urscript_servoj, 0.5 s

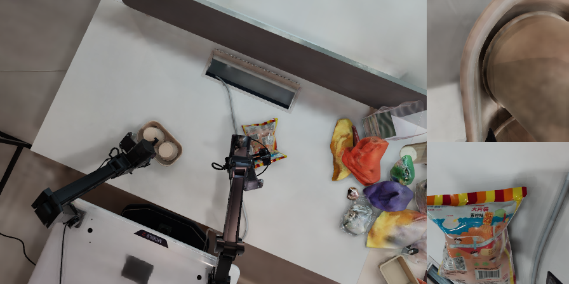R joints 16 125 125 -80 21 158, 465 -238 148, 20 -30 -93, -56 75 -36, 87. L joints -30 98 67 -36 -4 -97, 345 120 67, 32 -14 -94, 88 -33 35, 4. Camera 359 -126 1520, 8 3 -100, 39 -92 0
servoj([0.2850, 2.1749, 2.1831, -1.4031, 0.3718, 2.7553]) # right
rq_move(2) # right
servoj([-0.5167, 1.7027, 1.1611, -0.6251, -0.0625, -1.6985]) # left
rq_move(244) # left

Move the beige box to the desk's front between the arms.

rq_move(0) # right
servoj([-0.8694, 1.6315, 1.0449, -0.5802, -0.1366, -1.8116]) # left
rq_move(255) # left
